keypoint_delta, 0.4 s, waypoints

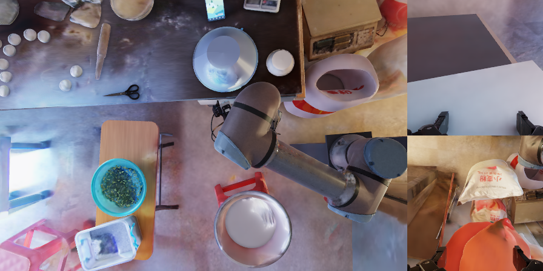R 1057 403 269, -5 88 47, -100 -1 -8, 87. L -22 1161 208, -19 68 71, -97 -26 -2, 88. Camera 1092, -11 99 4, 99 11 0

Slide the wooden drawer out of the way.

L500500507
